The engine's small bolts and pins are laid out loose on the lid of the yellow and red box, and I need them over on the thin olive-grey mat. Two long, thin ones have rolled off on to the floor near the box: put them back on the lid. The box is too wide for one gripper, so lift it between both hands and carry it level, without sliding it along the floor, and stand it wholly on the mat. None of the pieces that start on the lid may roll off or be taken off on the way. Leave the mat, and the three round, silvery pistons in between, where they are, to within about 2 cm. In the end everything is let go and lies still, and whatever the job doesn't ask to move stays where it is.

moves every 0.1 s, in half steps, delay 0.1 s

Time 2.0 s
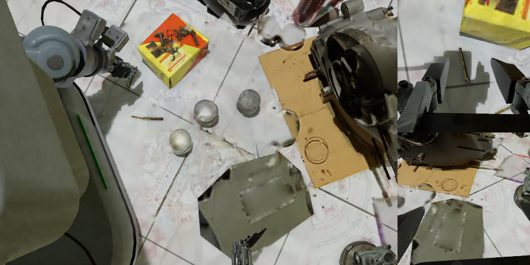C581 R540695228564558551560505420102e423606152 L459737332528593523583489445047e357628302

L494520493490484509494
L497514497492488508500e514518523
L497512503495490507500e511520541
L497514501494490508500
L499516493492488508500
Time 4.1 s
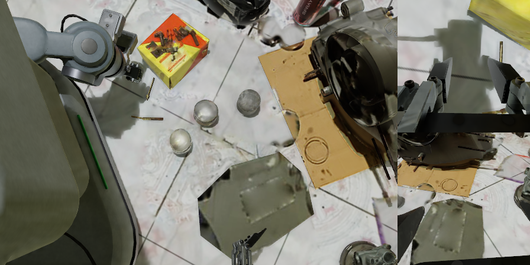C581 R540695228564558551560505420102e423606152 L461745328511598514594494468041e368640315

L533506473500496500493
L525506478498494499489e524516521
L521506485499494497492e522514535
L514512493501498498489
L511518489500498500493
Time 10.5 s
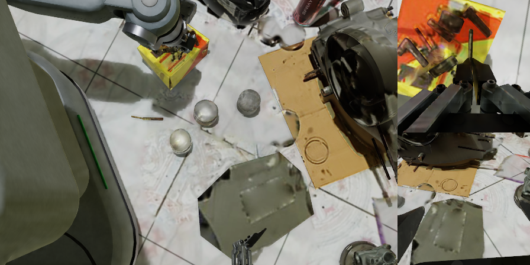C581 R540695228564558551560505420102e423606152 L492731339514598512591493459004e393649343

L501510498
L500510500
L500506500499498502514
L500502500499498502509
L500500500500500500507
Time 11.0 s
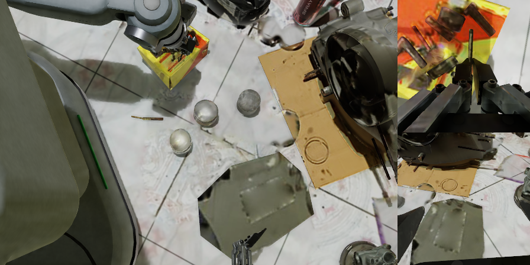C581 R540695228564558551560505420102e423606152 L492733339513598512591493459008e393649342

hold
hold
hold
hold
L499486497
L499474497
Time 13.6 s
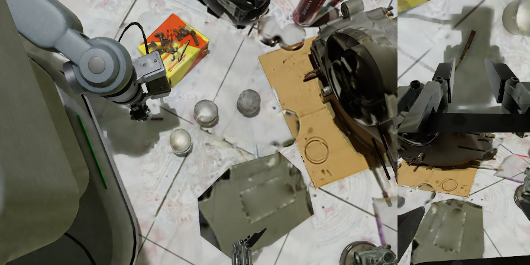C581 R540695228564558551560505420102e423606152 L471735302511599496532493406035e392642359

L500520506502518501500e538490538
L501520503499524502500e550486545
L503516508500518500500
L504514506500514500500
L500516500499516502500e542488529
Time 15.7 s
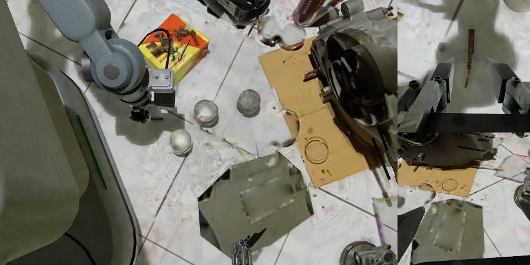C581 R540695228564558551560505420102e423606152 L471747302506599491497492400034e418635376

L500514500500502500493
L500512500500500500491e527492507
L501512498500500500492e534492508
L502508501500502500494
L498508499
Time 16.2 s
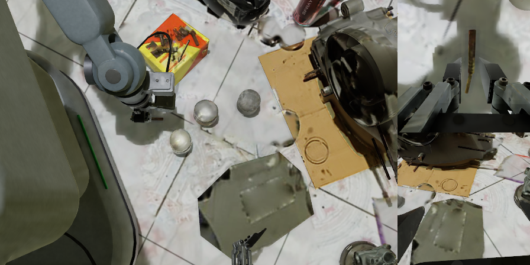C581 R540695228564558551560505420102e423606152 L471751302506599492496492400019e423634377

L498508499
L500510500e521496502
L499508497e523494503
L502506501
L498506499
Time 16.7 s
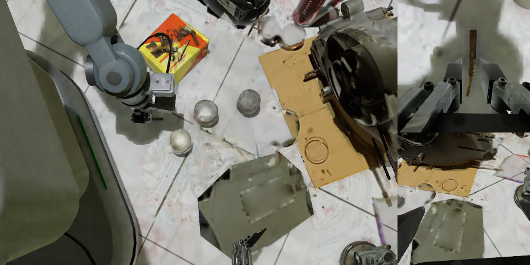C581 R540695228564558551560505420102e423606152 L471752302506599491496492400018e426634377

L499506497500500500481
L501506498500500500481
L498504499500500500489e514496502
L497502501500500500494e514496504
L497502501500500500494
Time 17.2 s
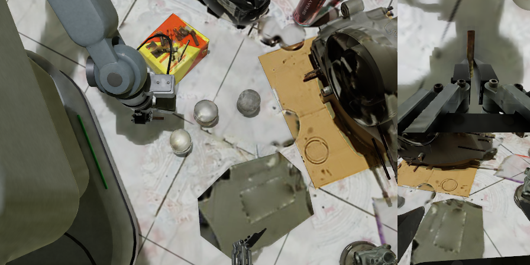C581 R540695228564558551560505420102e423606152 L471753302506599491496492400007e427633377

L497502501499500502494
L497502501
L497502501
L497502501
L497502501
L497502501
R497502507501496498500 L497490501
R494506515500494496500 L497478501
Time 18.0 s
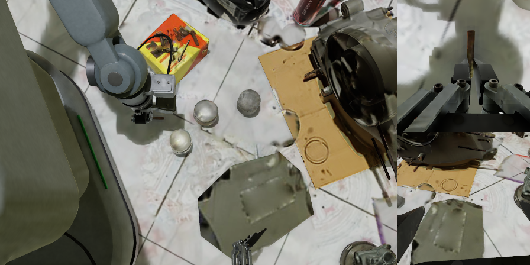C581 R540695228564557552560504420102e424606152 L471753302506599491496491400007e428633378

R487514531499486493493 L503452508500502500494
R483516545498480490493 L511430511501504498494
R486514533499486493494 L512446507
R485514535500484494493 L510452506499510497494
R481518546499478491494 L507448520501518498494e520458535
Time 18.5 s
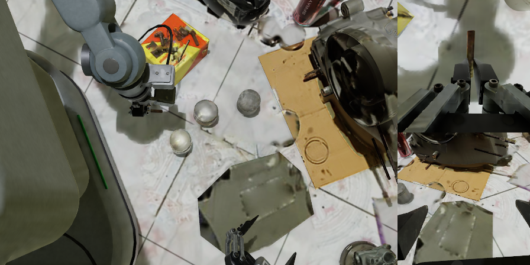C581 R537698236561554558570499428095e427608152 L471743305505600492493492401007e427628382

R479522556498476488490 L515444532501520498494e529446540
R476524557499476487493 L515448530501522498494
R476524557499474487490 L515458537501522498494
R477524555496474488493 L514464539501522498494
R479522556496476488490 L515472547503520497494e530440532
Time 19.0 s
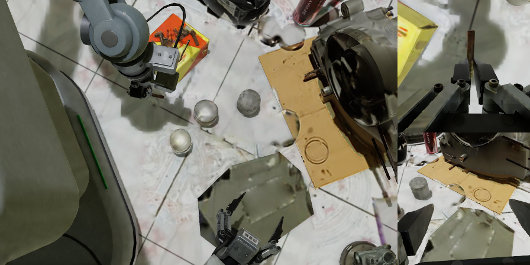C581 R532703249552548570583490445083e433614153 L473732313505600492475494403007e431617390

R478522558498476488493 L517478548503520497494e537436531
R476522557499474487490 L517484553503522497494
R479522556499476487493 L515490552503522499494
R486516533500486494495 L507494531502512501494e525460513
R488512528500484494493 L507496525503512499494e536460508
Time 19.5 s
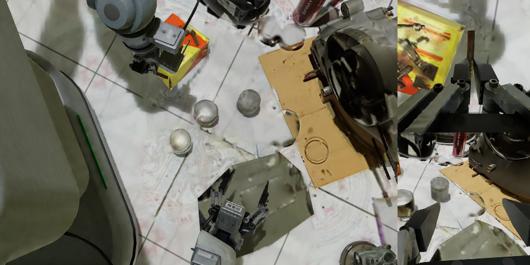C581 R526708264542544580591479464070e440621155 L477728325505600494459496409007e436605397

R488512530498478490494 L506496522503518499494
R493510523499484493495 L506498518503512499494
R493508517499486491493 L506498518503512499494
R490510518498480490494 L504498517500516500494e540460502
R495506513499486493495 L505498515500512500494e549458501
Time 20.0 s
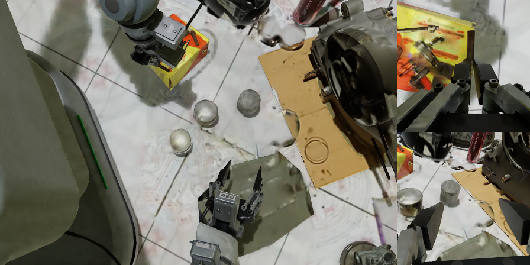C581 R524710269533542584593472478062e444624157 L478728328505600494448498415007e440599398

R498504510499488493493 L507498518503512499494
R493508512499486493493 L501500513503512499494
R495506513499484493495 L503500514503512499494e537470494
R496506509500490496500 L501498507502508501494e547468492
R496506509498490495495 L505498513503510499494
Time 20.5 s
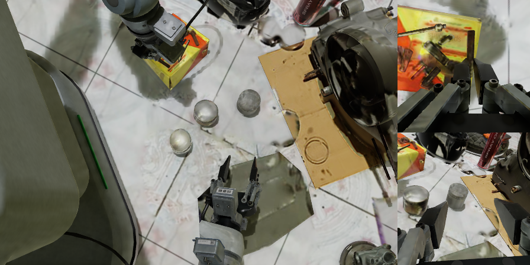C581 R523711272525541588593466490054e449626158 L479728332505600496439499421007e450591397

R493506512499488493495 L504500512503512499494
R495502511500488494500 L502500510500510500494e537472489
R496504505499494497500 L503498503e534474491
L503498508
hold
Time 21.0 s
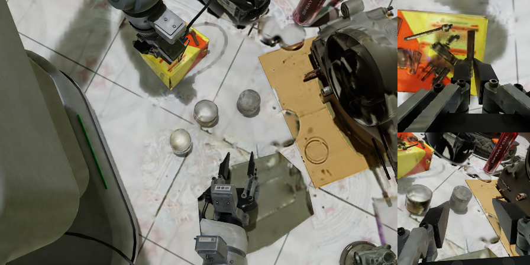C581 R522711274521541589592462496050e452628158 L479728334505600496434500425007e456586396

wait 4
L501502498
L501504498
L500512500e530494485
L498518499e538494481
L500514506
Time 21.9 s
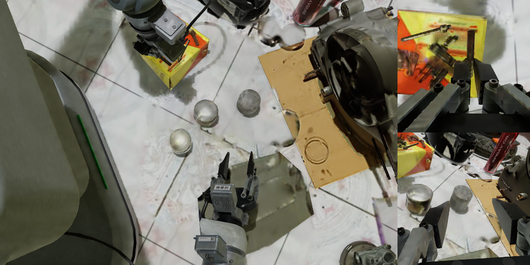C581 R522711274520541589592462496050e452628158 L479729333505600495435499424007e459585395

L500512506
L499514502
L497516501e527500483
L497514501e529496482
L500510504
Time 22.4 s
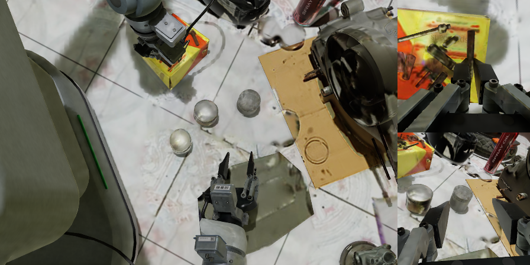C581 R522711274520541589592462496050e452628158 L479732333505600495434500424007e464586392

L500506504502500501514
L498502499502500501508
L496500498500500500506
Le509496495
Le509496495
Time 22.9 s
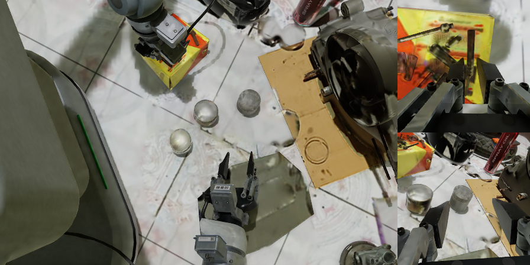C581 R522711274520541589592462496050e452628158 L479733334505600496434500424015e466585391

hold
hold
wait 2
R497502507501496498500 L502494501
R494506515500492496500 L501486503
R489512532499484491500 L498476510
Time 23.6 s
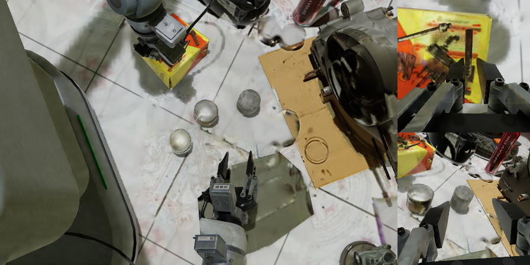C581 R521712275519541589592461498050e452628159 L479732334505600496434500425015e466584391

R482516547500478489500 L492472518
R481518555500476489500 L490476524495500496500
R481520555498476488500 L488482528491502490500
R480518557499476487494 L483490534489500489500
R478518558499474487494 L483492534489500491500
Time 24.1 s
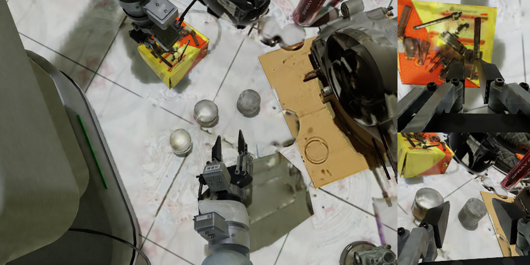C581 R516716287506541591586452516049e459635165 L478727339510599491434500425015e459578396

R478520558499474487488e547524533 L485496535489500489505
R480520557499474487491e551522532 L486498538489502489505
R479520556499474487487 L484502539491502490514
R479520556498474488491 L488502543491500490511
R479520556498474488487 L488504538489500489517
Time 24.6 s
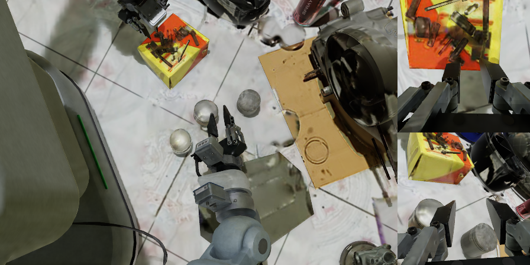C581 R510721301490543590574443536034e469641175 L475726346520596481432499427024e447573401

R481520555499476487491 L490506539490500487512
R479520556499476487487e558512542 L491508531491500490517
R478520558498474488491e565508542 L489508526490500492512
R479522554497472486488 L491508520491502490517
R479520554499474487492 L489510521491500490511
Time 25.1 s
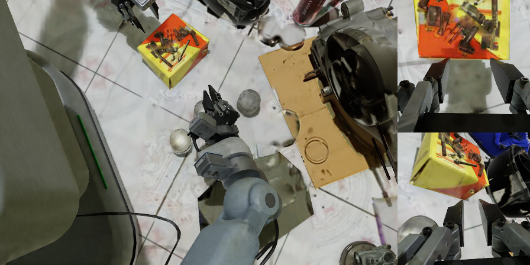C581 R505726315475546585556435551017e480645186 L474726352530591471431499427048e438573404

R486512533499484493494 L491508511495500496507
R492510525499484493494e550492525 L492510514495500496511
R490514524498478488500e564488529 L496508509491502490510e477516503
R495510522498484490500 L494508515494500493508e477514503
R495508517499484493496 L492510514493500495506
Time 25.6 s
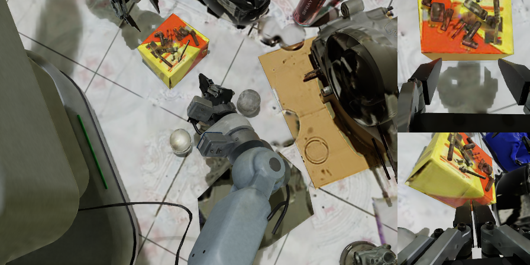C581 R501729324465550579540431561003e491645196 L472728355536586464431499428065e434577405

R491510516498480490500 L501508509491502490500
R497504516499486493500e548484520 L495512513496500494500
R496502514500488494500e551480517 L494512510497500497500
R498510506497486492500 L500508504494502493500
R496508509497484492500 L497510507494502493500
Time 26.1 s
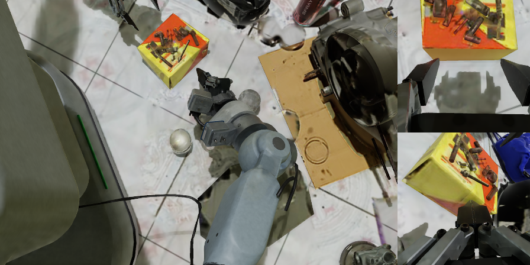C581 R500731327459553574528430565000e499643201 L472729356541582459430500428069e432580405

R495502511500488496500 L497510507
R498504510500490494500e540480519 L498510504497500497500
R496506509499488493500e548476525 L500508500494502493500e483520499
R499506508497486492500 L497510503495502496500e478520500
R500502504499492497500 L497506507
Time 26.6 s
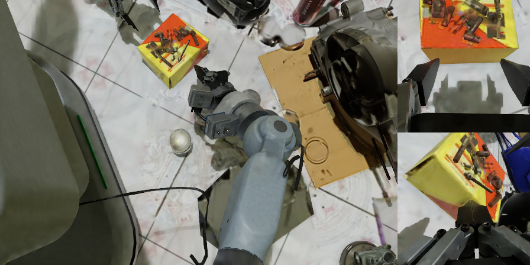C581 R498732330454557569516429569000e506640206 L471731357544577455429500429069e430584404

hold
hold
hold
hold
R499506502496500498500 L502508501
R498514504493500497500 L503516497
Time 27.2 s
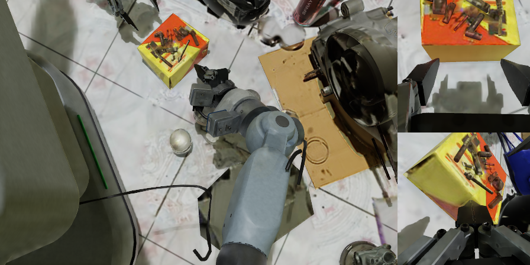C581 R498732330453557567514430570000e508640208 L472731357545577455429500429069e429585404

R492528508488500493500 L506532492
R492540510482500490500e519492532 L508544490500498500500e505544489
R484536513483498493500e522490535 L512540488e500542489
R482528516488498493500 L515532485
R482512516493500497500 L520514483
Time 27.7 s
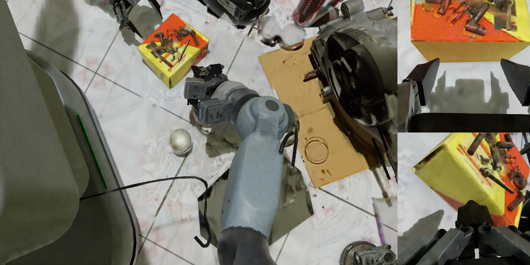C581 R496740332457567560510437577000e510639213 L474739355545577455430499429069e431592402

R479502513 L517504485
R481494514 L514498488e489502500
R479492515e510494508 L518494484e488502502
R476490516e511492509 L516492483
R471486518 L519490475
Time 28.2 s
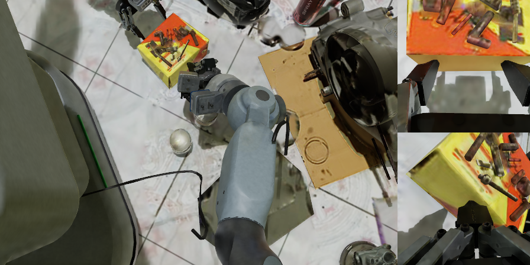C581 R493741334458570558510440579000e510639216 L477740353544578456430500429069e431594402

R467484521 L522488474
R464482524 L523486471
R465478522505498504500 L522482473495500496500
R465472522507496505500 L522476473495500496500
R465456522507496505500e512490498 L524460473493500495500
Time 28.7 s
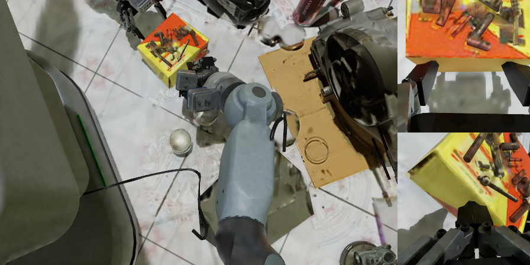C581 R493741334460572557509441580000e512638216 L477740352543580458430500428070e430593402

R467444523507496505500e516486494 L526448474494502493500
R468428524507496505500 L527434477494502493500e464464513
R467420523506496507500 L525426476494500493500e453458513
R470428524507498505500 L530434476494500493500
R472440525508498506500 L532448475494500493500
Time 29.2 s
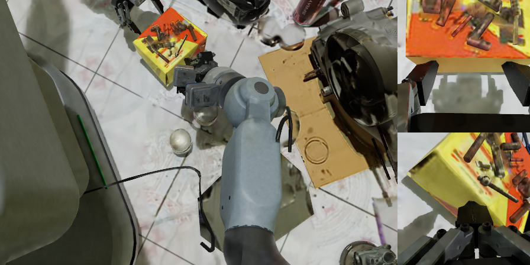C581 R493731334460572556509442581000e515635212 L476730352543579457430499428070e424586404

R468458524508496506500 L528464475496502494500
R468468524508496506500 L525474476496502494500
R467472523507496505500 L525480476494502493500
R467474523507496505500 L525480476494500493500
R467474523507496505500 L525480476494500493500
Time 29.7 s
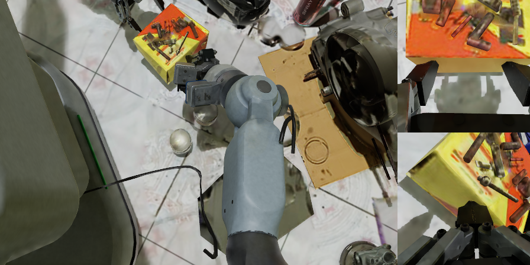C581 R493728334460572557509441581000e516634211 L477727352543580458430500428070e421583405

R467474523508496506500 L525482476493502495500
R467474523508496508500 L525482476493502495500
R467474523508496508500 L527482477494502493500
R468476524507498505500 L527480477494502493500
R468476525507498505500 L527482477496502494500
